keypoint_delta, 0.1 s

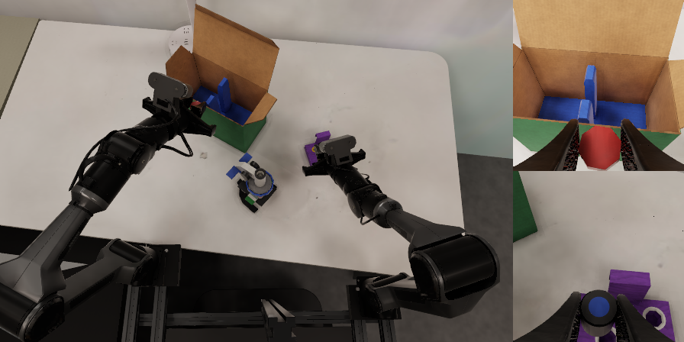R 180 783 352, -26 54 80, 95 1 30, 23. L -135 618 384, 35 57 74, 90 -1 -43, 27. Camera 878, 0 94 34, 100 0 0

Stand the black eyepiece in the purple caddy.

R501502503522494511478494497 L500500500476500512525500488
